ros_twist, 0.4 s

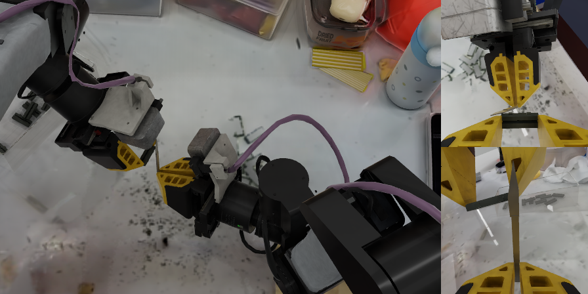R 287 29 82, 43 88 -19, 85 -47 -25, 4. L 301 59 141, -32 -62 -71, -89 45 1, 27. Camera -2 0 866, 39 -5 -92, -3 -100 4

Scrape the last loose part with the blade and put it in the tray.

right_twist: {linear: {x: -0.002, y: 0.002, z: 0.001}, angular: {x: -0.20, y: -0.40, z: 0.09}}
right_gripper: {position: 0.000}
left_twist: {linear: {x: -0.002, y: -0.003, z: 0.000}, angular: {x: -0.01, y: 0.00, z: -0.01}}
left_gripper: {position: 0.000}
